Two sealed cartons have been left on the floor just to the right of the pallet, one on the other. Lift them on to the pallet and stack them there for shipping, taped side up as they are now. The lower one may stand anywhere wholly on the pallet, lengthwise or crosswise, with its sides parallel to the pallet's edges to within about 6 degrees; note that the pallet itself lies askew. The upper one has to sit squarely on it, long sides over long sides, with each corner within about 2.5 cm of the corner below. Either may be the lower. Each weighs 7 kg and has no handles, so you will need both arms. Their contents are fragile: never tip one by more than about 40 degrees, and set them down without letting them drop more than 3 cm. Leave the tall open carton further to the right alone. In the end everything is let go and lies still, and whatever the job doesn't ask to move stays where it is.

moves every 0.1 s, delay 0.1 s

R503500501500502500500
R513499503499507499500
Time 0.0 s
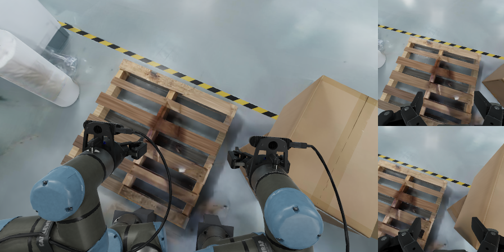C576 R541656271505589546600498492088 L447655280504588546599502487088

R528497506499515499500
R544494508499524498500
R557492509499531497500
R568491507499537496500
R578490504499541495500
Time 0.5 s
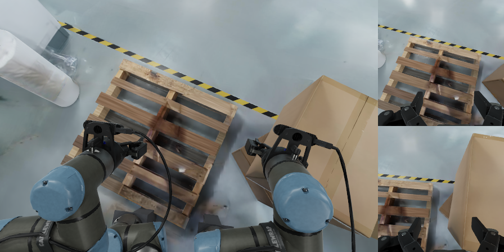C576 R558654274522589540592495460088 L447655280504588546599502487088

R586488499501544493500
R592487494502546491500
R595486487503547490500
R595486481504546489500
R592486476504544488500
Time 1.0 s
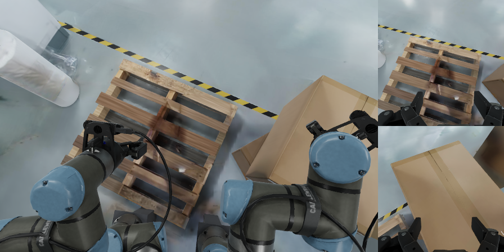C576 R599649273553584514542489410088 L447655280504588546599502487088

R588487472505541487500
R582488470505538486500
R573489469504533486500
R563490470503529487500
R551492473503523489500
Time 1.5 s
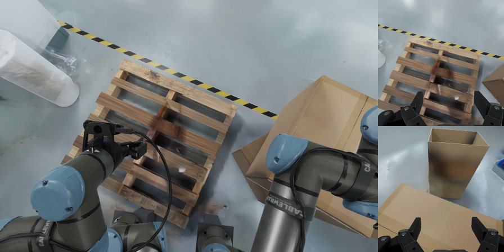C576 R637644261569570482480494402088 L447655280504588546599502487088

R538494479503517492500
R522497487502510495500
R510498494501504498500
R502499499
R501500500
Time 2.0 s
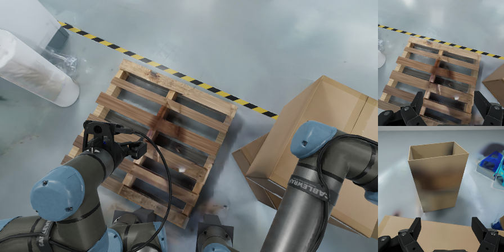C576 R650642254570565470461500408088 L447655280504588546599502487088

hold
hold
R495505507501500501500
R480519525505500506500
R458538549511500513500
R435553568515501520500
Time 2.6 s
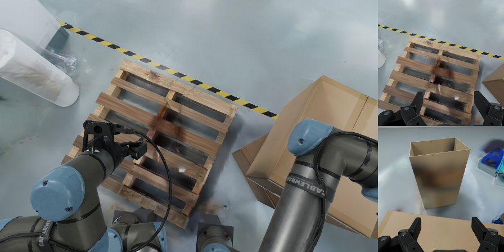C576 R648644257569567471461501408088 L447655280504589546599502487088

R415558578516503524500
R399557578515505527500
R393551571512506527500
R397541558509507525500
R414529543505506520500
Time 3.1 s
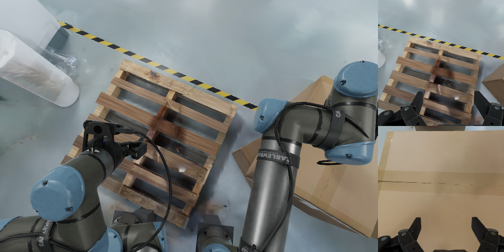C576 R608669289537592487454505411088 L447655280504589546599502487088

R443517525503504514500
R474507511501502506500
R494501503
hold
hold
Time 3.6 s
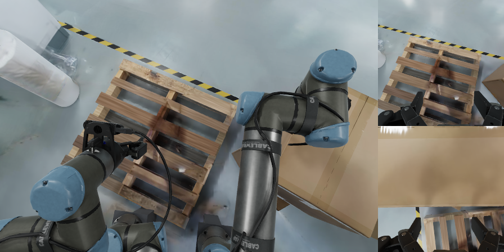C576 R584677300518598489448500414088 L447655280504589546599502487088

hold
L502500503500501500500
L509502511500505499500
L521504524501510497500
L533507537501515495500
L545510547501519494500
L556515555502524493500
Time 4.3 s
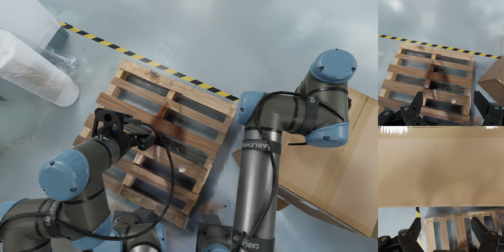C576 R584677300518598489448500414088 L455657290514588546596498474088

L568521558503528491500
L578528559504530489500
L588534557505532488500
L595541552506534488500
L601549543507535487500
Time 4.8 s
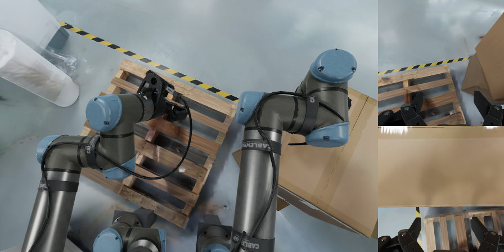C576 R584677300518598489448500414088 L489669317547580537573487433088

L605557532507535485500
L606563520508535484500
L603567507509534483500
L598571493510532483500
L590573480509530482500
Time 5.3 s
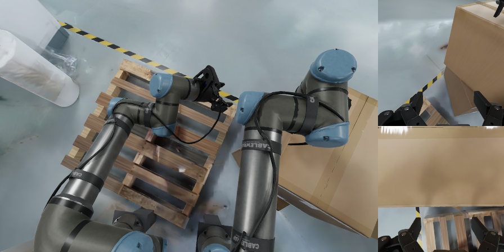C576 R584677300518598489448500414088 L536696328578561511523487404088

L581572470508528482500
L570569462508526482500
L559565457507522483500
L548559455506519484500
L537552457505516486500
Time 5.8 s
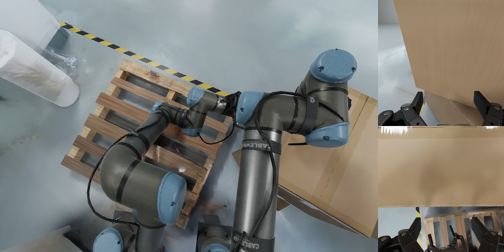C576 R584677300518598489448500414088 L570727314591537482480500402088

L527542462505513488500
L518531470503509491500
L510519481502505495500
L505509491501502498500
L501502498
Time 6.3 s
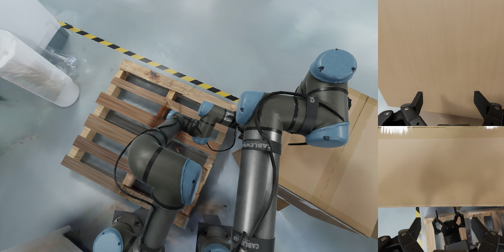C576 R584677300518598489448500414088 L580743300592525469466510407088

hold
hold
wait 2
R500506500
R500512500
R500517499
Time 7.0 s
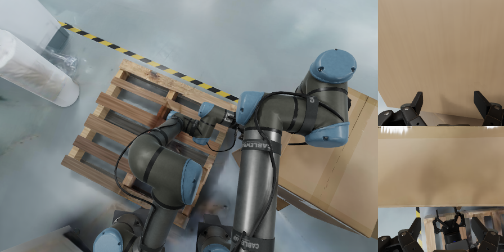C576 R584678300518598489448500414088 L580743300592525469465510407088

R500517499
R501517499
R501514499
R501515499
R502515499
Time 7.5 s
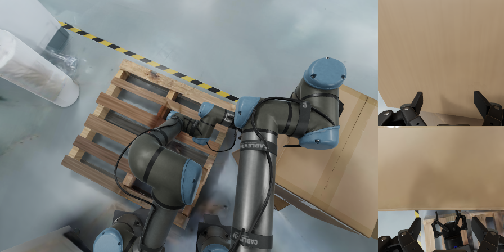C576 R584685300518598489448500414088 L580743300592525469465510407088

R502517498
R503517498
R501513498
R504508497
R506505495
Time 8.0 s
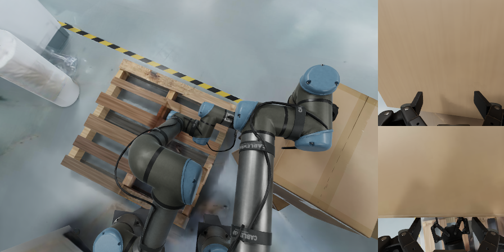C576 R585691299518598489448500414088 L580743300592525469465510407088

R507502495
R505500497500500499500
R505496497
R505494497501500500500
R507490495502500502500
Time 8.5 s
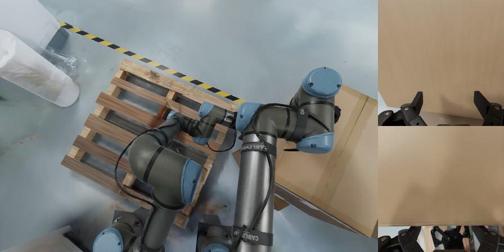C576 R588692298518598489448500414088 L580743300592525469465510407088

R510488493502501503500
R516482490503501504500
R519479488504501505500
R522476486504500506500
R522477486504500506500
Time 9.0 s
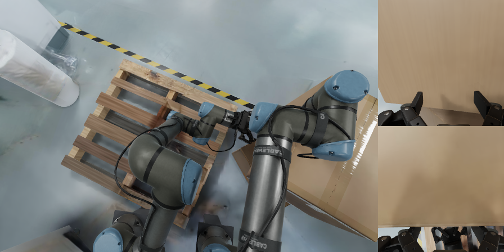C576 R592686295511599493448500414087 L580743300592525469465510407088

R523478486504500505500
R523479486504501505500
R524479485504501505500
R524480485504500506500
R524482485504500506500
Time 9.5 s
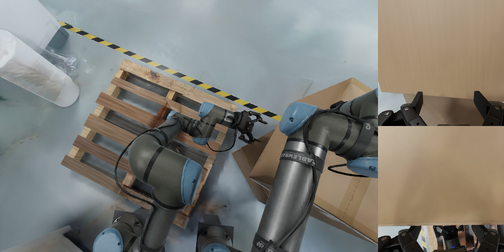C576 R602676289501600499448500415088 L580743300592525469465510407088

R524483484504500506500
R520486487504501505500
R517490489503500504500
R514492491502500503500
R513492492501500502500
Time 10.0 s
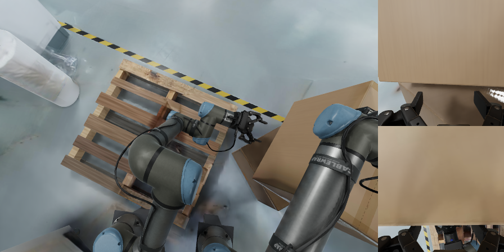C576 R610670284492600505448500414088 L580743300592525469465510407088

R513493492502501502500
R513493492502501503500
R515493491502500503500
R514493491501500503500
R513494491502500502500
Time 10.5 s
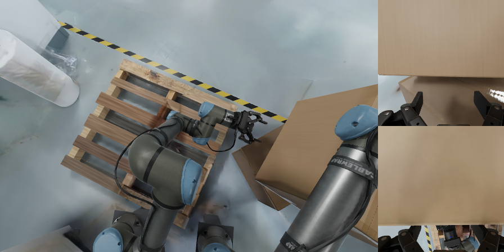C576 R616666281487599507448500414088 L580743300592525469465510407088

R513494492502501503500
R512495492502500503500
R511495493
R510497494501500502500
R507498496
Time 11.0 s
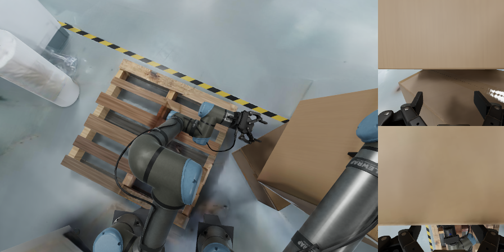C576 R620664278483598510449500414088 L580743300592525469465510407088

R507498496
R506499496501500501500
R508498495
R507498495
R507498496500501501500
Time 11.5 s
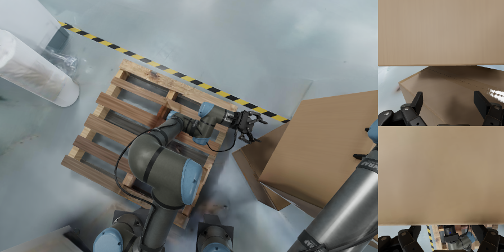C576 R623662276481597512449500414088 L580743300592525469465510407088

R506499496
R506499496501500501500
R505499496
R505499496501500501500
R504499497
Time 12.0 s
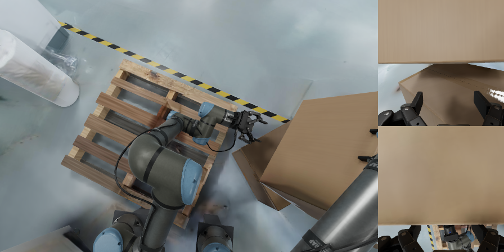C576 R625661275479597513449500414088 L580743300592525469465510407088

R504499497
R503500498
R503500498
R504500498
R504500497500500501500
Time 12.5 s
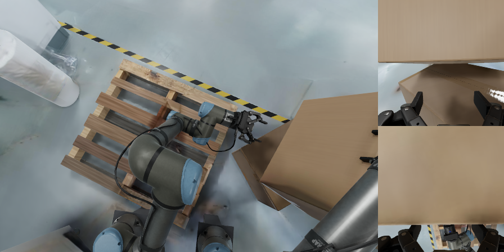C576 R626661274479597513448500414088 L580743300592525469465510407088

R504500498
R504500498
R504500498
R504500498500500501500
R504500498
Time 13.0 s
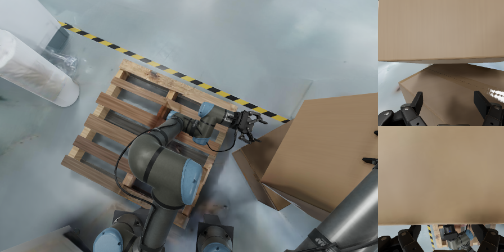C576 R627660274477597513449500414088 L580743300592525469465510407088

R504500498
R503500498
R503500498501501500500
R502501498
R502501499
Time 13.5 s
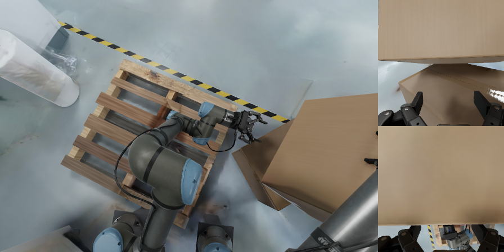C576 R628660273476596514448500414088 L580743300592525469465510407088

hold
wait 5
L505500497
L510500493
L515500490
L515502490
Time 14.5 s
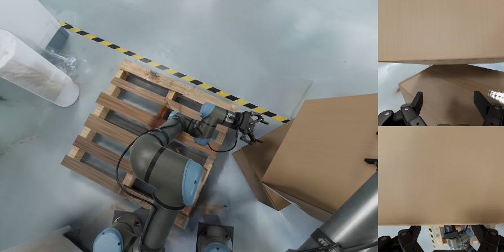C576 R628660273476596514448500414088 L582742299592525469466510407088

L515501490
L514502490
L514501490
L514502491
L514501490
